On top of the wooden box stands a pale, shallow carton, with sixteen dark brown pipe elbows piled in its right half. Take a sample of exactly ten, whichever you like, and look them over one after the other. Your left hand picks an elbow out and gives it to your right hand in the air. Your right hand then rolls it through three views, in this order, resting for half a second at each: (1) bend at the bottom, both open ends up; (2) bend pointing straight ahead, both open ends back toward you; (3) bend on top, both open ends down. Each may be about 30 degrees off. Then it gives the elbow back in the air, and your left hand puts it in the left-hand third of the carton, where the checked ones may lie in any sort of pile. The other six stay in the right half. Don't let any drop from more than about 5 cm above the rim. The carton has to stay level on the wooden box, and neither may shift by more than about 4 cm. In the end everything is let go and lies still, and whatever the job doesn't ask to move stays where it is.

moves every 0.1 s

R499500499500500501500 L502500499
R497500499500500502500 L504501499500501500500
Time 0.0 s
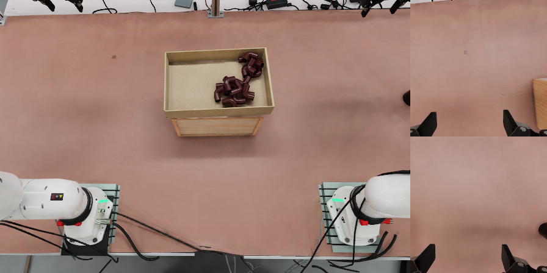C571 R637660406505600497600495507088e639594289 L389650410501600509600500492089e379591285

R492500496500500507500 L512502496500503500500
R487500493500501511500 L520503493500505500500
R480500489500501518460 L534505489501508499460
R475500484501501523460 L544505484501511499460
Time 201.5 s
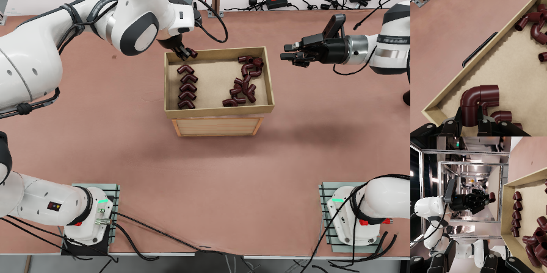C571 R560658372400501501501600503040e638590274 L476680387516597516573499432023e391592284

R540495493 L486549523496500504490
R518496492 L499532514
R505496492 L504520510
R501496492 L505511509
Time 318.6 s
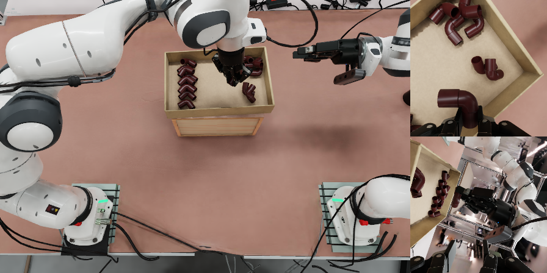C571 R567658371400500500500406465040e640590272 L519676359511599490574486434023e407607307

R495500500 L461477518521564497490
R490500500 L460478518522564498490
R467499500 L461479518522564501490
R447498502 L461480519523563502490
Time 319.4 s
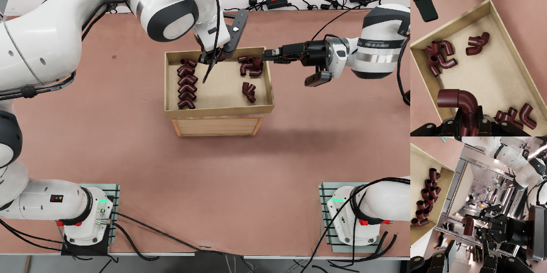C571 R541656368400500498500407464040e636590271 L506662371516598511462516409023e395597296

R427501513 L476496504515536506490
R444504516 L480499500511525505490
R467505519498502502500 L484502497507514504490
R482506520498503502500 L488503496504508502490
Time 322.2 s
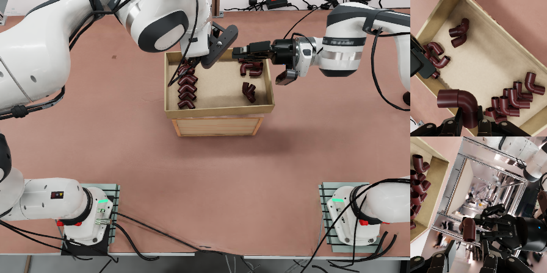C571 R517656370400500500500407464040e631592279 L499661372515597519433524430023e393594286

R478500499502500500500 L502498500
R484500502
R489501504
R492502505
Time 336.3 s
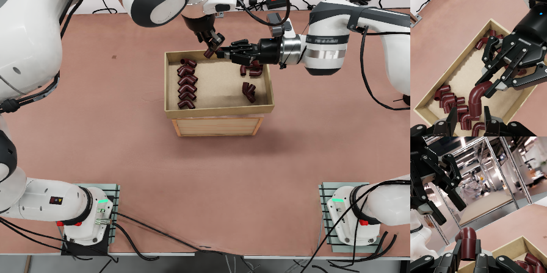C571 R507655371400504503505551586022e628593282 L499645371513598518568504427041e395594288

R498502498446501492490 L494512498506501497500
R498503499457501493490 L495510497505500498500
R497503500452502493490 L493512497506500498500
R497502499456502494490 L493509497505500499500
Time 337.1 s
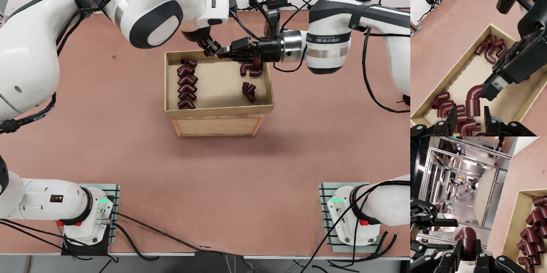C571 R507655371401512503512596524022e628592280 L499650371520595523567505426041e393592279

R497502500497498497490 L496499496
R497502500498498497490 L497499496
R497502500499498497490 L497499496
R497501500 L498501498
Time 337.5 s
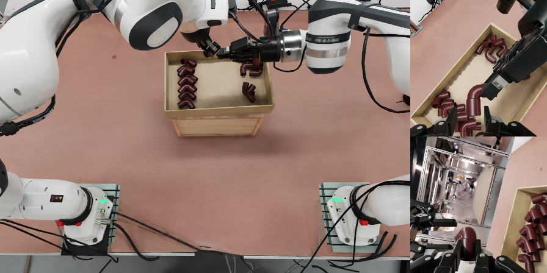C571 R507656370401514502514597522022e628592280 L499650371519595524567505426041e393592278

R497501501 L499504499
R499501502 L501511502
R500502503 L503518505
R500502503 L503518505
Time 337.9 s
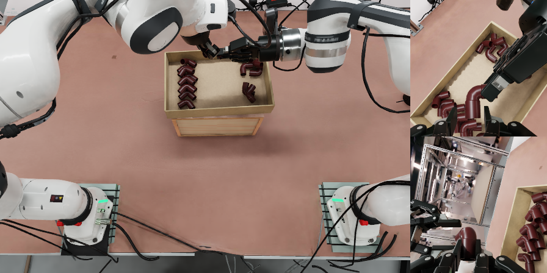C571 R506655370401515501515596522022e628592280 L498653371519595525567506426041e393592278

R500502503 L504516505
R499502502 L504510505
R499502501 L505506505
R499502501 L505503504
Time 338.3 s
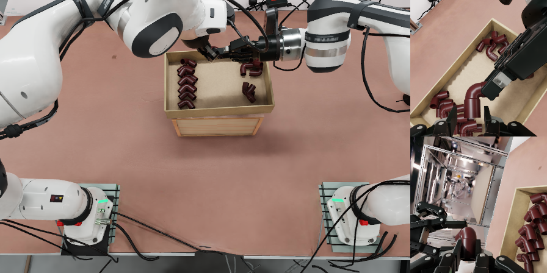C571 R506656371401515501515596522022e628592280 L498655371519595525567506426041e393592278

R499501500 L505502504
L505502504
L505502504
L505502504
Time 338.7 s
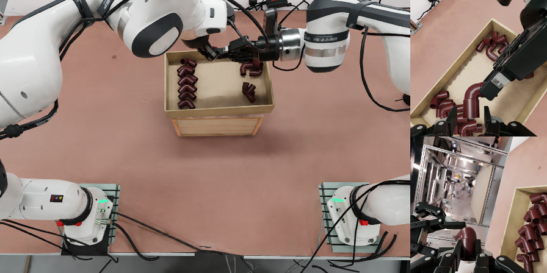C571 R506656371401515501515597521022e628592281 L498655371519595525567506426041e393592278

L505502504
L506502503500500500460
L506501502499500500460
L506500500499500500460
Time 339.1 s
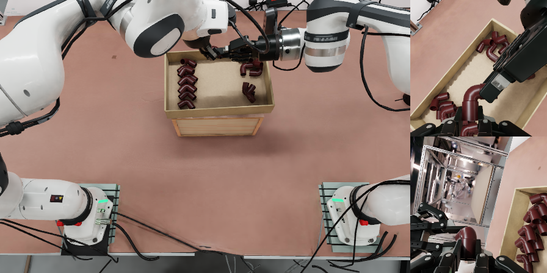C571 R506656371401515501515597521022e628592281 L499656372519595525566507426024e393592279

R500499498 L503499501500500500477
R499499497 L501499500499499500477
R498499496 L500499499499499500477
R498499496
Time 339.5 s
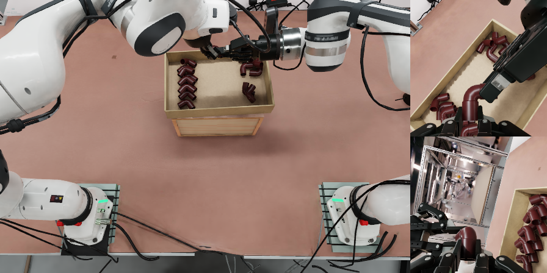C571 R507656372401515501515597521022e628592281 L499656372518595525567507426023e393592280

R498499496
R498500497
R498500497
R498500497
R498500497
R498500497
R498500497
R499500497
R499500497
R499500498
R499500498
R499500498
R499500498
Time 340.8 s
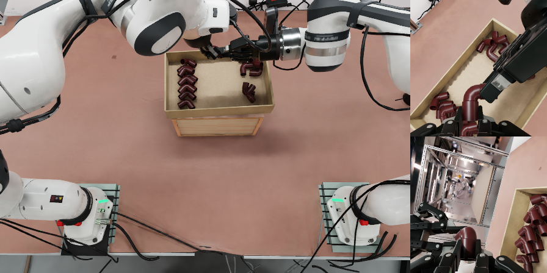C571 R507656371401515501514596522022e628592281 L499656372518595525567507426023e393592280

R499500498
R499500498
R499500498
R499500498499499500518
R499500498499499500518
R499500498499499500518
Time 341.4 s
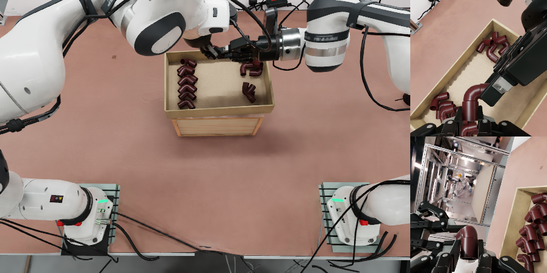C571 R505656370401514500514597522034e628592281 L499656372518595525567506426023e393592280

R500501500499500500512
R506502508
R508501511 L500499498
R508501510 L499498498
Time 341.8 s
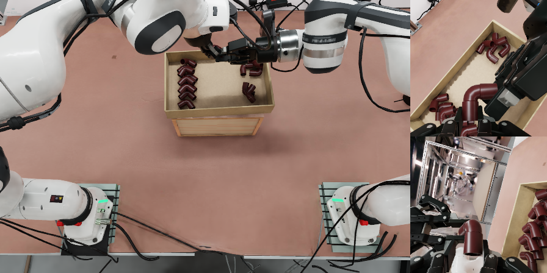C571 R505656369401514499513597522040e628592281 L500656373519595524567506426023e393592281

R507501509 L499499497
R505501507 L499499497
R502501504 L498500498
R500501501 L498500498
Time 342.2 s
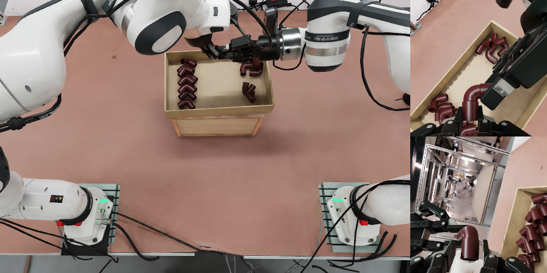C571 R506656371401514500514597522040e628592281 L500656372519595524567506426023e393592281

R500501499 L497500499
R502501499 L497500499
R514499499 L497500499
R525497500 L497500499
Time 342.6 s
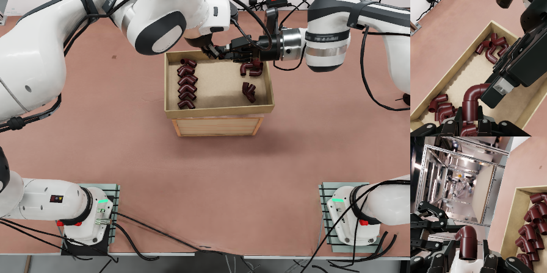C571 R507656371401514501514597521040e628592281 L500656372519595524567506426023e393592281

R544495499 L494502497
R560492496 L491505495
R576493493 L476519484501498502490
R587494491 L462532474501496502490
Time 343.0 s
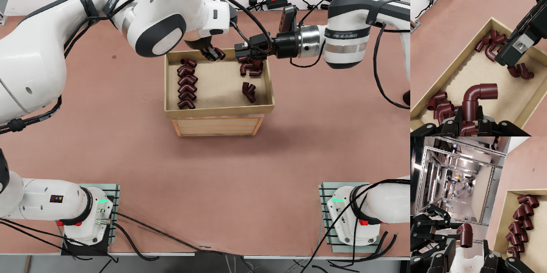C571 R524657374401515500514597521040e632591277 L499659370518596523567505426023e393592278

R593496489 L446546464502495502490
R596497488 L433553460504494503490
R592498488 L431557462505494503490
R586498488 L434557464506494502490
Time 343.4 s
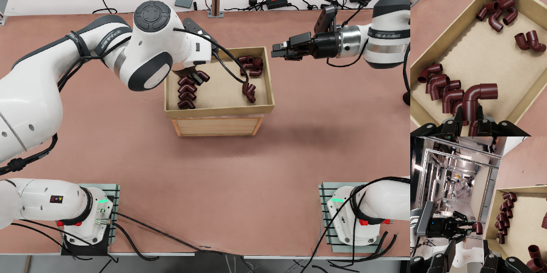C571 R553659374401515501515597520040e637590271 L485675360514596523570507429023e391591262

R564497489 L452546475505495501490
R544496489 L468536484504497500490
R521495489503499501500 L482521493503499499490
R506495489503498501500 L492512497
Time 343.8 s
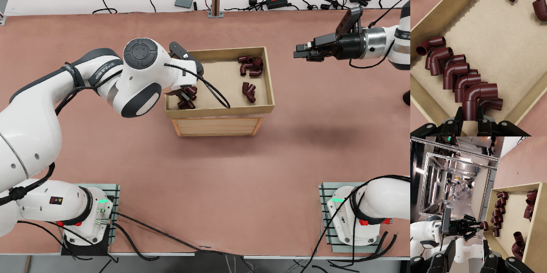C571 R567659373401514502515597518040e640590269 L476687355511596527572511432023e390591252

R500494489504498500500 L497504499
R499494490504498500500 L498501498
R499494491504498500500 L499499498
R499494491504499501500 L499499498
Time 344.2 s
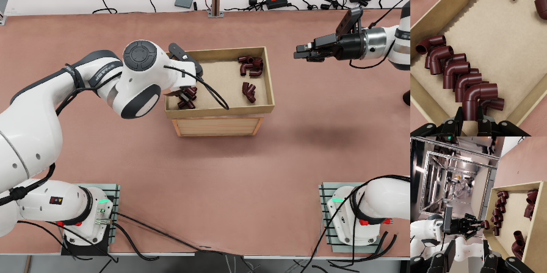C571 R567659373401514501514597520040e640590268 L475687355512595527572511432023e390591252

R499494492 L499499498
R500496494 L499499498
R500497496 L498503498
L497505498
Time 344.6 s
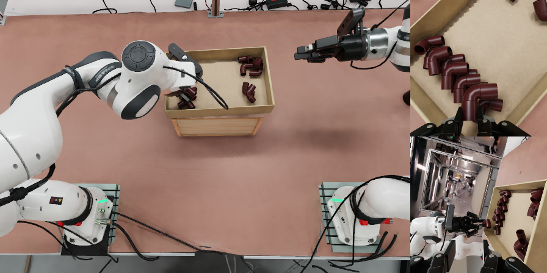C571 R567658371401514501514597522040e640590266 L476688355513595527573509432023e390591252

L496513499
R500501502 L497519499
R500501503 L498520499
R500501503 L501518499
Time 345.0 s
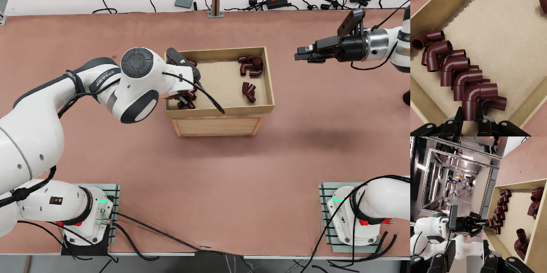C571 R567658370401514501514596522040e640590265 L474691355513595528573510432023e390591252

R500500503 L503512499
R500500503 L504508500
R500500503 L505505501499500500514
R500500503 L505504502499500500512
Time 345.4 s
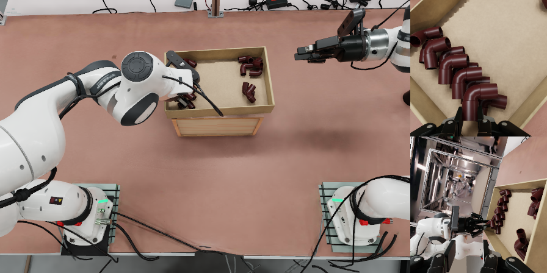C571 R567658370401514501514596522040e640590265 L474693354513595528573510432026e390591252

R500500503 L505504502499500500512
R500500503 L505504502499500500507
R500500503 L505504502
R500500503 L504504503
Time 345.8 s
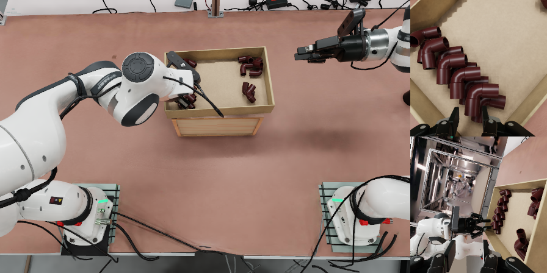C571 R567658370401514501514596522040e640590266 L474694354513595528572510432035e390591252

R500500503 L503503503
R499500503 L503501504
R499500503 L502499503
R499500502 L502498502
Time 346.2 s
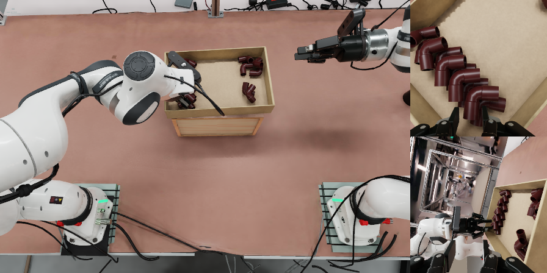C571 R567658370401514501514597522040e640590266 L475695354514595527573509432035e391591254

R499500502 L501498501
L499497500
L498497499
L496482499
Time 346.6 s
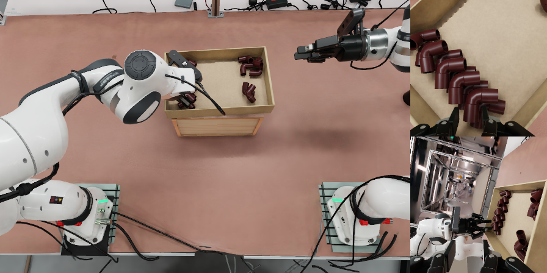C571 R567658371401514501514597522040e640590266 L476694355514595528573509432035e391591254

L494467499
L486441499
L478421497
L472410494
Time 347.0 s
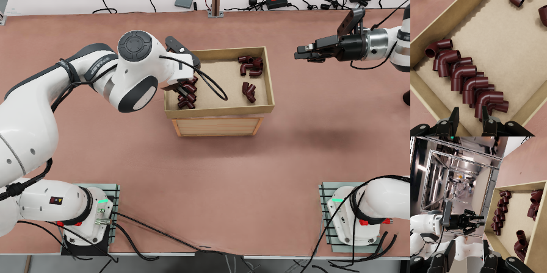C571 R567658371401514501514597522040e640590266 L473681358512596527574510433035e389591252

L471408489
R499500499499499499540 L477426485501502499540
R499500499499499499540 L484446484500503498540
R499500499499499499540 L492471484499504498540
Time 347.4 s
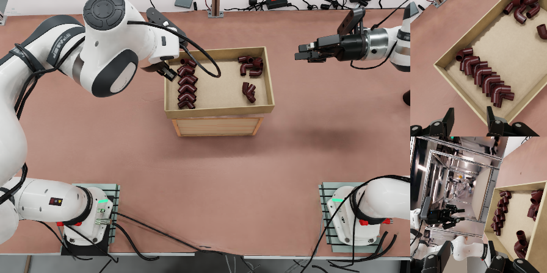C571 R567658371401514501514597522061e640590266 L466659359510595530575513435055e386593244

R499501499499499499534 L497488485498504497540
R500501498499499499521 L499496485497504497527
R500501498499500499508 L500498485497504497514
L499498486497504497500
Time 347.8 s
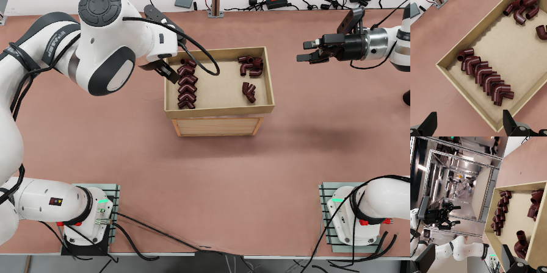C571 R567658371401514501514597522088e640590267 L466657359510595530574513434089e386593243

L500498486497504497500
L498498488498503498500
L497498491
L497499493
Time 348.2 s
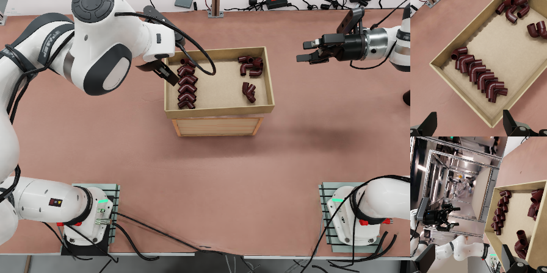C571 R567658371401514501514597521088e640590267 L466656356513595527573509432089e385593242

L497501496
L498502498
L499502500
L500501502
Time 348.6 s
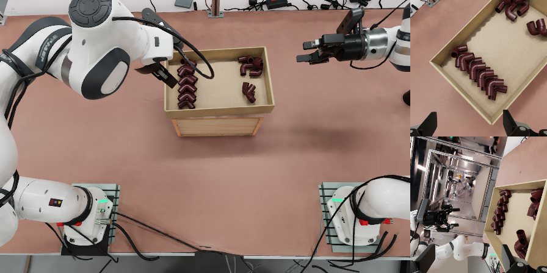C571 R567658371401514500514597521088e640590267 L465657355513595527573510432089e384593240

L501500502
L502500503
L502500503
L502500503
L502500503
L502500503
L501500502
L501500502
L501500502
L501500502
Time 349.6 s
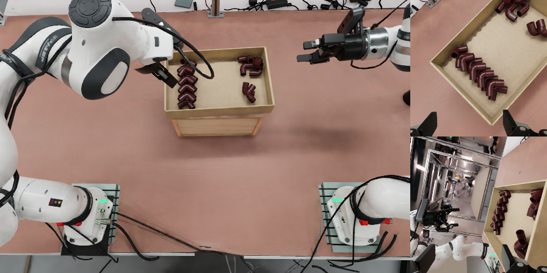C571 R567658371401515501514597522088e640590266 L465657355513595528573510432089e384594240

hold
hold
hold
hold
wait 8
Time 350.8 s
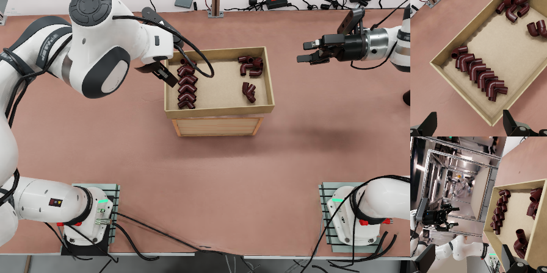C571 R567658371401515501514597521088e640590266 L466657355513595527573509432089e384593241

done
